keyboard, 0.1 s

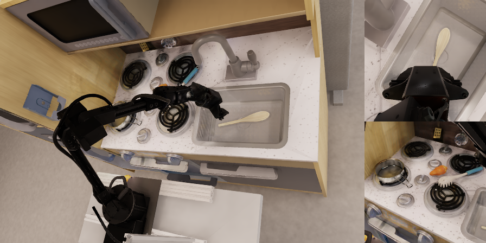R -227 688 363, 26 96 12, 35 3 -94, 40. Camera 767, -42 81 41, 89 46 0

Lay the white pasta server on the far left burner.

> a11 r5 w6 i1 q2 l1 x1
